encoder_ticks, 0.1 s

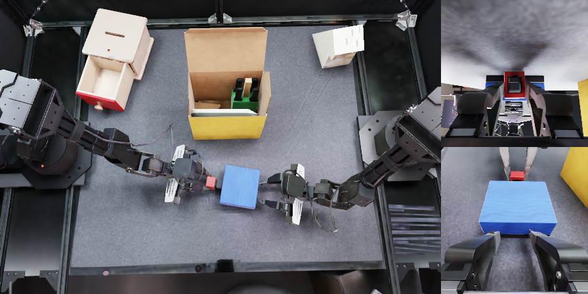R joints 40 17 53 61 -52 -21, -123 -97 30, 15 85 -50, 99 -17 1, 40. L joints -14 15 52 -4 -32 2, -92 49 26, -16 -81 -56, 98 -19 -1, 27. Camera -285 9 1010, 29 0 -96, -2 -100 -1
2504,2236,2656,2739,1459,1813,40,1889,2214,2634,2004,1688,2070,27

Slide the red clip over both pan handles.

2504,2237,2656,2738,1458,1813,40,1890,2224,2617,2004,1703,2071,0
